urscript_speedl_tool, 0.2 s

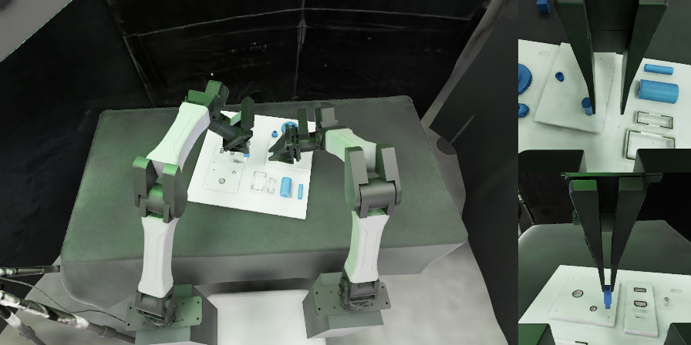R 25 803 543, -98 19 1, 1 1 100, 28. L -58 781 546, 70 71 0, 0 -1 -100, 6. Camera 889, -2 86 51, 100 2 0

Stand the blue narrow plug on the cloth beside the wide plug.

speedl(in_tool([0.006, 0.000, 0.033, 0.04, 0.03, -0.04]), a=5) # right
rq_move(159) # right
speedl(in_tool([0.000, 0.000, 0.000, 0.00, 0.00, 0.00]), a=5) # left
rq_move(255) # left
